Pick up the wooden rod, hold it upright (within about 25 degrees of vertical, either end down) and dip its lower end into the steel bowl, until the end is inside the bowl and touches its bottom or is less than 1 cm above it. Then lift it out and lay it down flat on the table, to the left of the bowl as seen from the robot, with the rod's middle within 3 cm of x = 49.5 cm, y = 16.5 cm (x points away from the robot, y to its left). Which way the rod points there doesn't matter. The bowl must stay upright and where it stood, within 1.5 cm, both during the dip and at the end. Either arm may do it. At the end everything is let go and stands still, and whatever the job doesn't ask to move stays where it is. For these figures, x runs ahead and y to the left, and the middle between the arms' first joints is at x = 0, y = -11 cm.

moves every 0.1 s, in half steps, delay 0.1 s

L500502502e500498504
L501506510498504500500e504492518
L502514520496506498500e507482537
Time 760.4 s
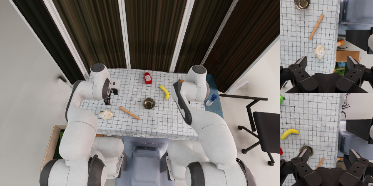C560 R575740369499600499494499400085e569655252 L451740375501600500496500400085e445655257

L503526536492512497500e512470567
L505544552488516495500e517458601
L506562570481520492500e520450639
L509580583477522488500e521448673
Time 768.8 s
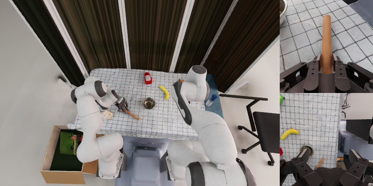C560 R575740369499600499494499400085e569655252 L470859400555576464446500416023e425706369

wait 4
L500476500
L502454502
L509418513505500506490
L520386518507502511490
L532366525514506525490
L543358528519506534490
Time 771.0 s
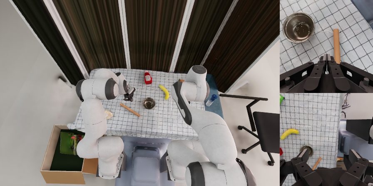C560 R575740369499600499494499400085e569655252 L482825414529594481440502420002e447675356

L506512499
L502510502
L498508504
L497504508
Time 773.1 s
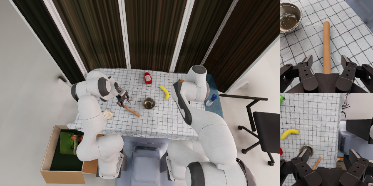C560 R575740369499600499494499400085e569655252 L469841410543584467443497418062e433691365

L510562503490496475500
L520556500494498482500
L526546502499498486500
L526524504501500490500
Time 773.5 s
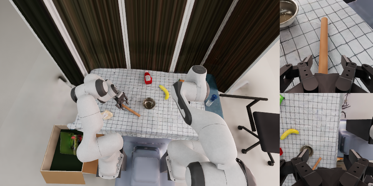C560 R575740369499600499494499400085e569655252 L467852409550578462444497418062e427702368

L521516506501498492500
L517512509503498494500
L515512507503498494500
L515514507503500494500
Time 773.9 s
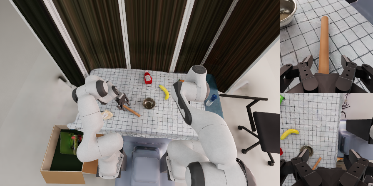C560 R575740369499600499494499400085e569655252 L469855408552577462444497417062e427707370

L515512507503500494500
L515514507504500496500
L515514507504500496500
L515514507504500496500
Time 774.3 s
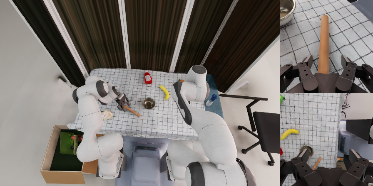C560 R575740369499600499494499400085e569655252 L470857408552576461444497417062e427709370

L513510507504500496500
L511506509504500496500
L509502509506500495500
L509498511506500495500
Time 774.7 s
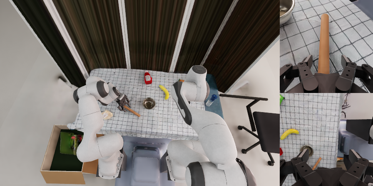C560 R575740369499600499494499400085e569655252 L471859407552576461444497417062e427710371

L509498509504500496500
L509496509
L507498507
L502498504
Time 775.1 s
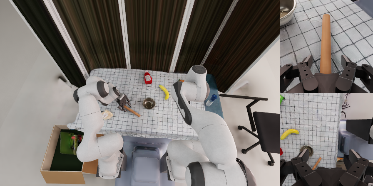C560 R575740369499600499494499400085e569655252 L472859408553576463444499417062e428710371

hold
L496500498
L496502496
L496500496
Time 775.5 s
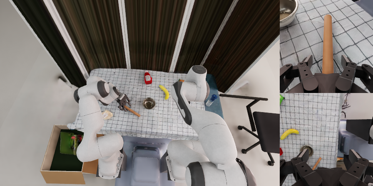C560 R575740369499600499494499400085e569655252 L472859409554576463444500417062e428710371

hold
hold
hold
hold
L500498500500500500460
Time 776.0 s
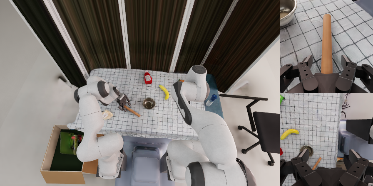C560 R575740369499600499494499400085e569655252 L472859409554576463444499417062e428710371

L500498500500500500460
L500498500500500500460
L500498500500500500460
L500498500500500500471
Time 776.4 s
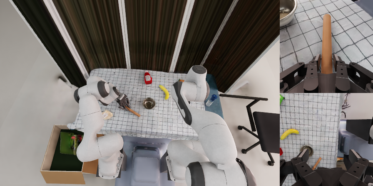C560 R575740369499600499494499400085e569655252 L472859409554576463444499417026e428710371

L500498500500500500477
L500498500500500500477
L500498500500500500477
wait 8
L500478502
L502456504
L509420511505500508490
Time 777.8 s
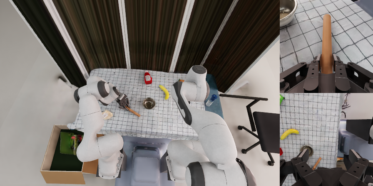C560 R575740369499600499494499400085e569655252 L472859409554576463444499417023e429709371

L518388518509502513490
L530366521516504527490
L538358521521506536490
L544366516528508544490
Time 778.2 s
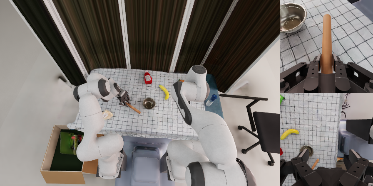C560 R575740369499600499494499400085e569655252 L474847415550580466442501418023e433700368

L541380510530510547490
L537398505531510549490
L533412507531510549490
L533424509532510547490
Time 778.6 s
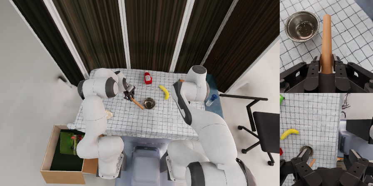C560 R575740369499600499494499400085e569655252 L484829420531592477438501421023e447682361

L535430513534508545490
L541438514536508543490
L545442514536508543490
L549448512538508541490
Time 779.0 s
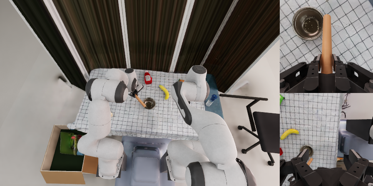C560 R575740369499600499494499400085e569655252 L492819424508599491434499425023e462674352

L553454509538510539490
L555462505537510537490
L554468501537510535490
L552476499539510535490
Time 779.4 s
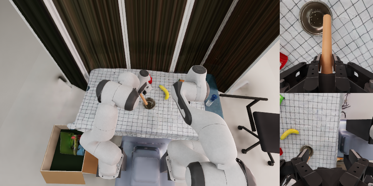C560 R575740369499600499494499400085e569655252 L502812427487599509430498428023e476671344

L552482499539510533490
L534494499528506524490
L528506496524506522490
L518516498522506520490
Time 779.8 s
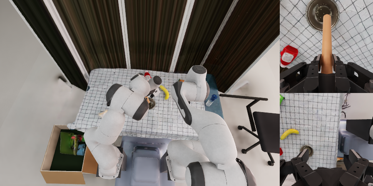C560 R575740369499600499494499400085e569655252 L512807426474593527427499431023e488671334

L510516503522504520490
L514518503520504518490
L514520505518504517490
L515520507518504517490
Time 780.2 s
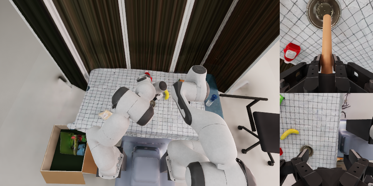C560 R575740369499600499494499400085e569655252 L515807425467588535426499433023e494673330

L511518509515504515490
L507520511513504513490
L507524511513504511490
L503526512513502511490
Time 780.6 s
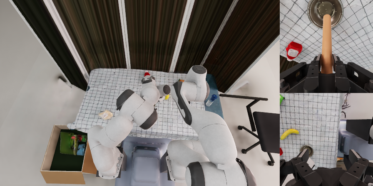C560 R575740369499600499494499400085e569655252 L518808424463584540425499434023e499676327

L501524510511502509490
L497520510509502507490
L497516510507502505490
L493512511504502504490
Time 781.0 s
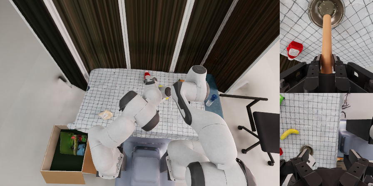C560 R575740369499600499494499400085e569655252 L519810424462582543425499434023e502678326

L493512511504502504490
L493512509504502504490
L495512507
L499512506
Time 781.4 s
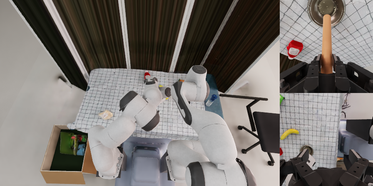C560 R575740369499600499494499400085e569655252 L519810425461581544424499435023e502678326

L500508504
L502504504
hold
hold
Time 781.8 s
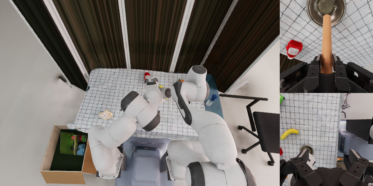C560 R575740369499600499494499400085e569655252 L518811425460580545424498435023e503680326

hold
hold
hold
hold
hold
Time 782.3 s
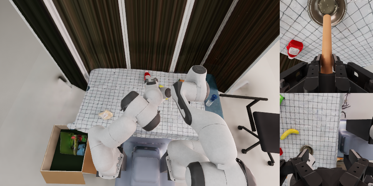C560 R575740369499600499494499400085e569655252 L518811426460580545424499435023e503680327

L500500496
L500500496
L499522494
L501544492
L501546492
L499556492
L502554496
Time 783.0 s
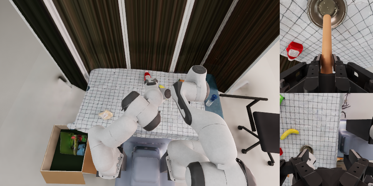C560 R575740369499600499494499400085e569655252 L519815425461580545424499435023e504681327

L502550502
L505538506
L507532507
L507528507
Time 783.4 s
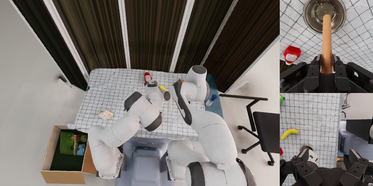C560 R575740369499600499494499400085e569655252 L518821424461580545424499435023e506685328

L507528507
L507528505
L507524505
L507524505
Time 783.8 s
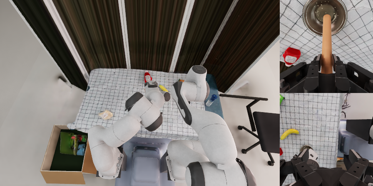C560 R575740369499600499494499400085e569655252 L518824424461580545424499435023e508687329

L507526505
L507522507
L505518508
L505514508
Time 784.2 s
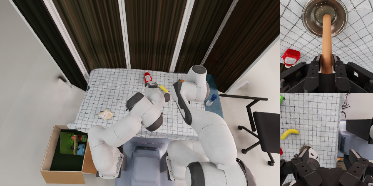C560 R575740369499600499494499400085e569655252 L518826424461580545424499435023e508689329

L505510506
L507508505
L506508503
L504508504
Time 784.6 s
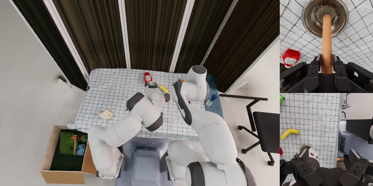C560 R575740369499600499494499400085e569655252 L518826424461580545424499435023e509690330

L502508502
L500506502
hold
hold
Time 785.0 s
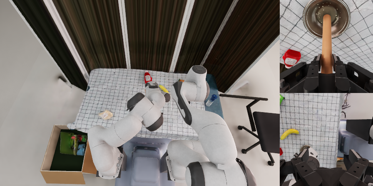C560 R575740369499600499494499400085e569655252 L519827425461580545424499435023e509691330

hold
hold
hold
hold
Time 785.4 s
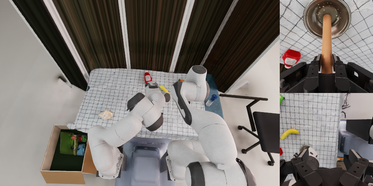C560 R575740369499600499494499400085e569655252 L519828425461580545424499435023e509691330

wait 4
L500472496
L500446496
L480414500493498495490
L456386502485496489490
L426394503474492478490
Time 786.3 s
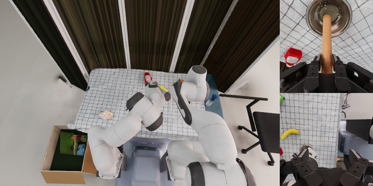C560 R575740369499600499494499400085e569655252 L520823426461581545424500435023e507688331

L402414501465490469490
L417446489470492475490
L418470485469492471490
L426486481469492469490
